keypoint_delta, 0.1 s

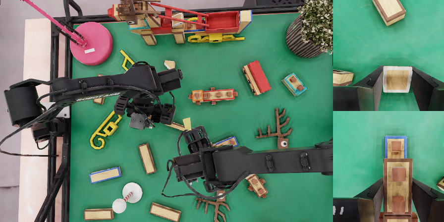R -5 780 -103, -26 96 -10, -39 -1 92, 31. L -171 800 9, -10 86 -49, -98 0 20, 31. Camera 822, -13 99 5, 99 13 0

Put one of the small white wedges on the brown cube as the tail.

R500500500506500488495500512 L500500500514500497486500503
